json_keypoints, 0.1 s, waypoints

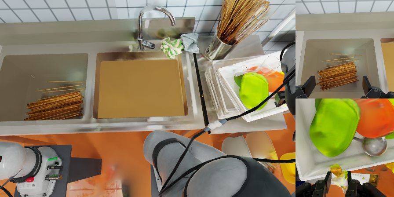R 178 -690 287, -7 -6 -100, 8 -100 5, 34. L 345 362 389, 45 0 -89, -1 -100 -1, 90. Camera -11 -193 882, 35 -1 -94, -2 -100 0
{"right": {"points": [185.9, -683.2, 407.0, 175.8, -662.9, 286.1, 180.4, -716.9, 288.8]}, "left": {"points": [290.9, 362.0, 496.0, 344.1, 307.7, 388.3, 345.4, 417.3, 389.4]}}

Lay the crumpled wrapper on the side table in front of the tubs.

{"right": {"points": [83.5, -660.2, 402.5, 109.7, -654.9, 285.1, 111.4, -674.8, 286.3]}}
